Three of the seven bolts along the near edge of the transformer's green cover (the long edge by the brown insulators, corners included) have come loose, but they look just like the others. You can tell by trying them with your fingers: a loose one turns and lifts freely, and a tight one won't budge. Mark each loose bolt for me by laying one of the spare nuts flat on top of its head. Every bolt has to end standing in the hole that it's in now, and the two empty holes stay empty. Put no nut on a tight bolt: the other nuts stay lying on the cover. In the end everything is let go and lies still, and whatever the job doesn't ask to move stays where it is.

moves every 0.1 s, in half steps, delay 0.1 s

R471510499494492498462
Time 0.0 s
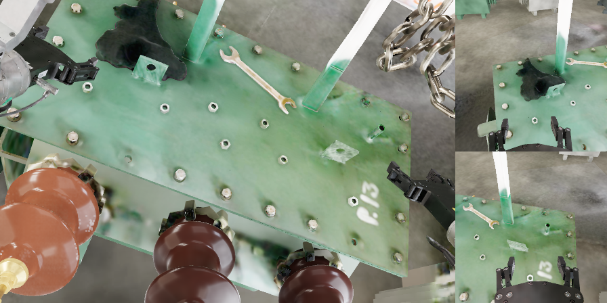C558 R627634326503559581600499497070e632624199 L491637353536558573590500456070e474631234

R441520500490484497462
R451514503492488498474
R453514502492490498492
R441518502492488498500e510498522
R428520503492486498500e511498524
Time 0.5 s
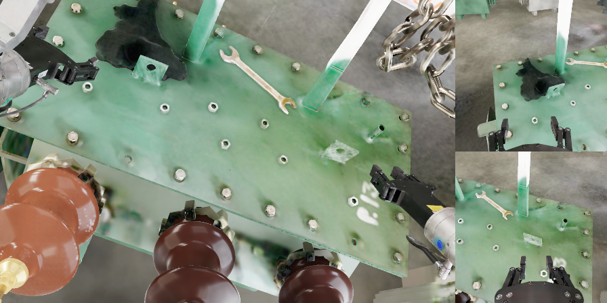C558 R615639325497565576600497507033e632624203 L491637353536558573590500456070e474631234

R455512503497490497500
R453512502496490499500
R441520502492488498500
R428522503492488500500
R451512503494492498500
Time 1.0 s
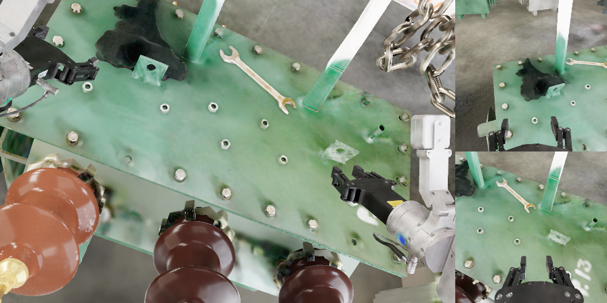C558 R600644325490569571598496517033e632625209 L491637353536558573590500456070e474631234

R449514503494490498500e507498530
R438518504494488498500e508496536
R432520502493486496500
R453512502494492498500
R451512503494490498500
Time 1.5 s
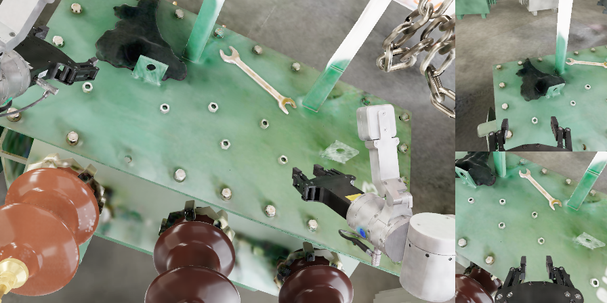C558 R586649325485574565596496527033e631625217 L491637353536558573590500456070e474631234

R438518504492488498500
R427520504492486498500
R450510505496490499500
R451512503496490499500
R441518502492490498500e489492543
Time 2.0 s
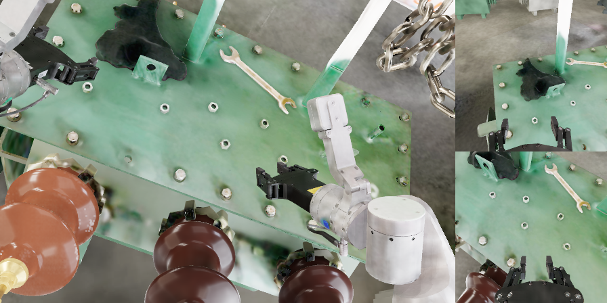C558 R572654325481578559593496536033e629624226 L491637353536558573590500456070e474631234

R429520501492486498500e484490552
R452510506496490499500
R450512505494492498500
R438518504492488498500e483488547
R430516501494486498500e486482552
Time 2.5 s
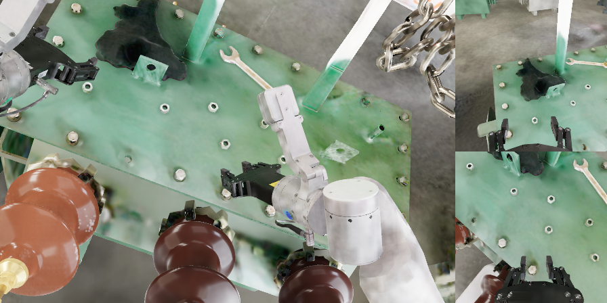C558 R557659325477583551590498544033e625623235 L491637353536558573590500456070e474631234

R454510506497492497500
R461508504496492499500
R464508501496492499500e499482537
R470508501496494499500e504478539
R481504507499494497500
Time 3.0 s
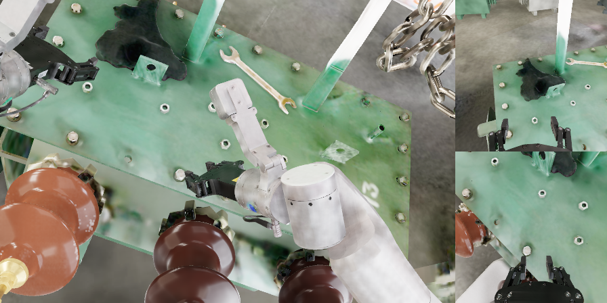C558 R545663324473585545586500552033e622619244 L491637353536558573590500456070e474631234

R486502506
R482502503498496499500
R483504501e509476532
R485502502498496499500e515470538
R495502509499496496500
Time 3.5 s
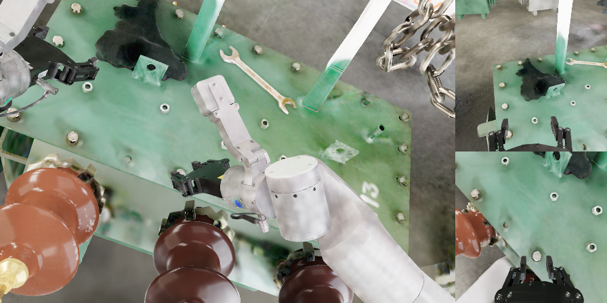C558 R540664324472586542584501555033e622616250 L491637353536558573590500456070e474631234

R496500507
R494500500e505486516
Re510486514
R505498506
R503500503
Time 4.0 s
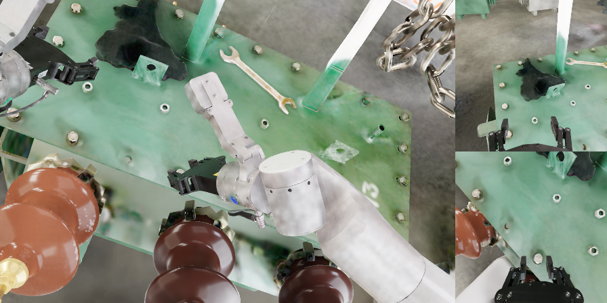C558 R539664325472587541583500556033e623612254 L491637353536558573590500456070e474631234

hold
hold
R501506503
R501512504
R501514504e513480519
R501512504e516476524
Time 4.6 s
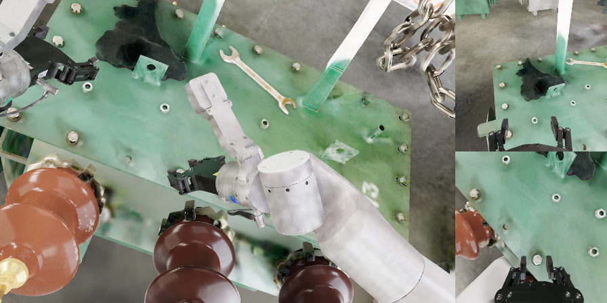C558 R539666325472587541583501556033e624612255 L491637353536558573590500456070e474631234

R507510511
R504510508
R503514505
R501514504e506484514
R501512504e505482516
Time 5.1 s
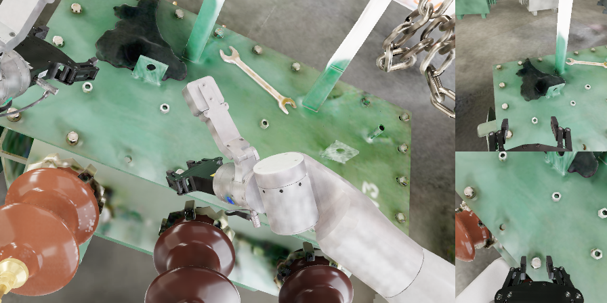C558 R539669326472587541583501555033e625609258 L491637353536558573590500456070e474631234

R505508506
R503510503
R502506501501500498478
R500502500501500498478
R498500499500498500485
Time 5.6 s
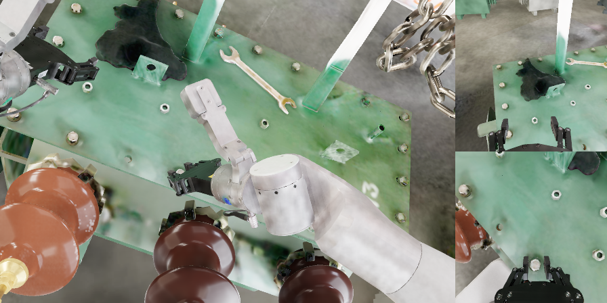C558 R540671327473587542583499555022e626607260 L491637353536558573590500456070e474631234

R498500499500498500492e505488510
R499496502500500500492e505486510
R503492503503500499492
R503490503
R500490500
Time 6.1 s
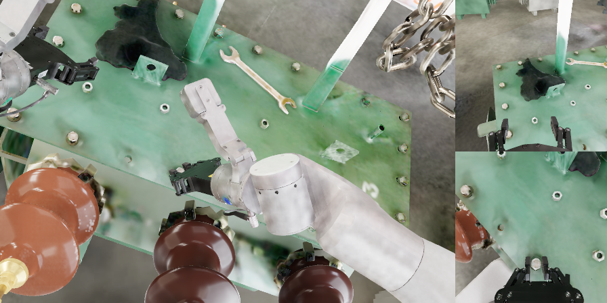C558 R540670327473587542583499556019e626605261 L491637353536558573590500456070e474631234

R500486500
R499482502
R499484502
R499492502e503488509
Re503488509
